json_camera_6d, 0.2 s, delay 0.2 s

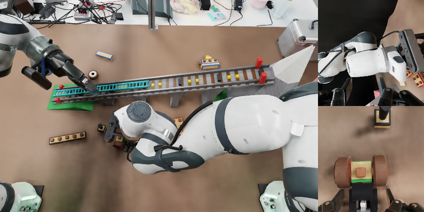R -130 152 844, -22 39 89, 17 -89 43, 73. L -207 -51 601, 80 60 -3, -14 23 96, 50. Camera 847, 3 -45 -89
{"right": {"position": [-0.130, 0.152, 0.844], "rotation": [-0.962, -0.243, -0.126, 0.168, -0.886, 0.432], "gripper": 0.073}, "left": {"position": [-0.207, -0.051, 0.601], "rotation": [-0.586, 0.763, -0.272, -0.144, 0.231, 0.962], "gripper": 0.050}}

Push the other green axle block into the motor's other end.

{"right": {"position": [-0.108, 0.129, 0.787], "rotation": [-0.965, -0.238, -0.111, 0.167, -0.883, 0.439], "gripper": 0.033}, "left": {"position": [-0.209, -0.044, 0.597], "rotation": [-0.628, 0.744, 0.227, 0.076, -0.231, 0.970], "gripper": 0.000}}
